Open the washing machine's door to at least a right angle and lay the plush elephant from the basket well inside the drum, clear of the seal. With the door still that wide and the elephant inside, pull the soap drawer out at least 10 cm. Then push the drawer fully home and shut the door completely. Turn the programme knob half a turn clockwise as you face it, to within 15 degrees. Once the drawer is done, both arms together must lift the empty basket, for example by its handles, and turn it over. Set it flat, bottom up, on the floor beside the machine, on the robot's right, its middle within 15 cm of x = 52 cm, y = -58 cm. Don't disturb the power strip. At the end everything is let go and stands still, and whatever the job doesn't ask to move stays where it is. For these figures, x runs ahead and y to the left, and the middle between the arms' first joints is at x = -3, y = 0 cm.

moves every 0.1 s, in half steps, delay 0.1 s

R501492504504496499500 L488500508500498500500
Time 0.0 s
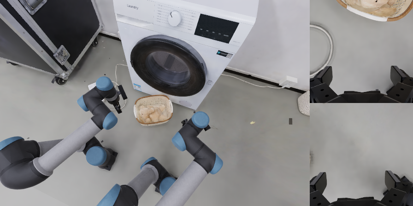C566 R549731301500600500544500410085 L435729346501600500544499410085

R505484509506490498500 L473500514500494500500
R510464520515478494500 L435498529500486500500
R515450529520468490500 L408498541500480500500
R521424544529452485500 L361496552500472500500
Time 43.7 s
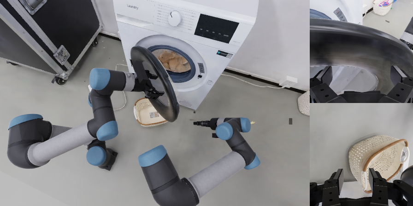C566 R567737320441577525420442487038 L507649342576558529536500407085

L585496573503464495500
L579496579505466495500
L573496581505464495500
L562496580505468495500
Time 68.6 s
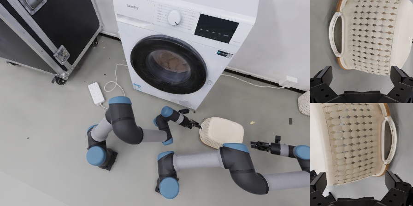C566 R667770291421554527553584486085 L576770321580555476551416480085

L496498501
L496498501
L496498501
hold
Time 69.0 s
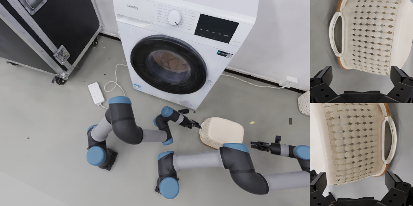C566 R668770291421555527553584486085 L575770321580555476551416480085

hold
hold
hold
hold
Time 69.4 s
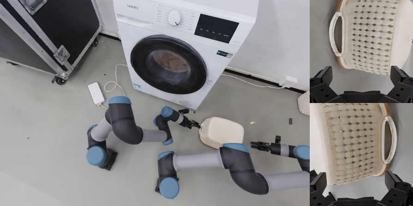C566 R668770291421555527553584486085 L575770321580555476551416480085

hold
hold
hold
hold
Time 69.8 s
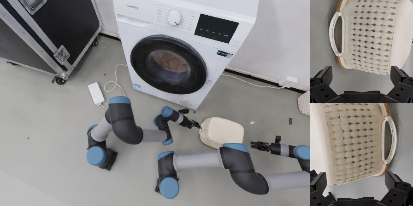C566 R668770291421555527553584486085 L575770321580555476551416480085

done
